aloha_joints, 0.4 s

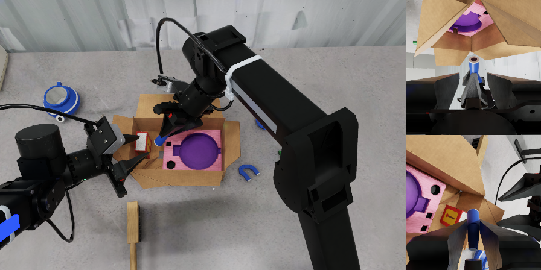R joints 21 139 122 -76 -43 -4, 389 19 171, -29 64 -71, -27 66 70, 18. L joints -6 98 42 16 51 36, 362 80 176, 37 -83 -42, 91 41 -1, 43. Camera 139 -20 740, 38 -6 -92, -12 -99 1
[-0.103, 1.708, 0.740, 0.273, 0.898, 0.623, 0.46, 0.364, 2.424, 2.137, -1.327, -0.750, -0.075, 0.19]

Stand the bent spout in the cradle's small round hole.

[-0.074, 1.611, 0.701, 0.187, 0.844, 0.599, 0.47, 0.390, 2.369, 2.067, -1.264, -0.672, 0.037, 0.00]
